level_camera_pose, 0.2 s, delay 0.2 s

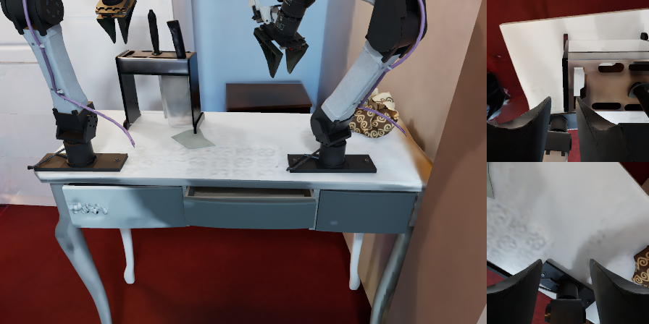R 96 292 968, -26 90 35, 80 0 60, 57. L -339 233 1066, 6 92 40, 99 0 -14, 29. Camera 489, 0 51 86, 100 0 0
R524573492474590535580500560057 L415558517506592540599500486029

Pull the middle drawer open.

R516578484469589533572499569056 L417559516506591541599500486028
